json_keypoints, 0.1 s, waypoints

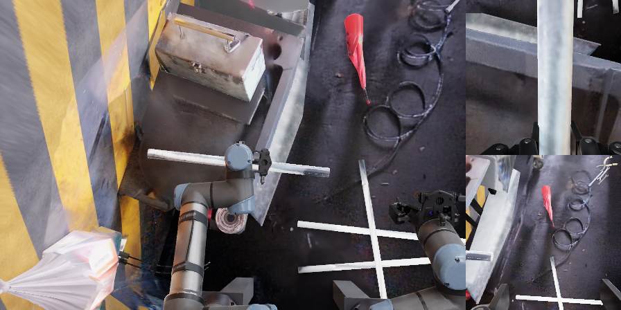R 381 -305 1299, 48 1 -88, 1 -100 -1, 88. L 517 185 988, 8 12 -99, -99 9 -7, 31. Camera 298 4 2526, 16 13 -98, 3 -99 -13
{"right": {"points": [322.7, -305.9, 1403.5, 380.2, -250.7, 1298.9, 381.2, -358.3, 1298.1]}, "left": {"points": [507.0, 171.2, 1106.6, 491.4, 187.4, 985.9, 542.5, 183.0, 989.7]}}

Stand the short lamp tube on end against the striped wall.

{"left": {"points": [513.8, 176.0, 1175.3, 533.0, 215.0, 1063.0, 552.3, 211.5, 1066.8]}}
